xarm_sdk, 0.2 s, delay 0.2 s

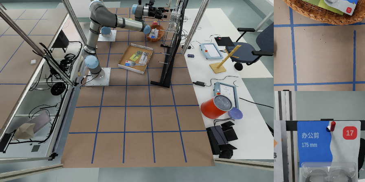R 710 -49 481, 96 -28 -1, -28 -96 0, 88. L 469 371 354, 0 0 -100, 0 -100 0, 87. Camera 433 -1113 997, -1 48 -87, 100 -1 -1
right.set_servo_cartesian([709.9, -49.2, 480.9, -143.8, -89.6, -52.3])
right.set_gripper_position(850)
left.set_servo_cartesian([468.8, 370.7, 353.7, 179.7, 0.0, 0.0])
left.set_gripper_position(847)

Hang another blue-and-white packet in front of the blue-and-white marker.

right.set_servo_cartesian([655.2, -35.3, 481.2, -146.2, -89.6, -49.8])
left.set_servo_cartesian([468.7, 370.9, 353.7, 179.7, 0.1, 0.0])
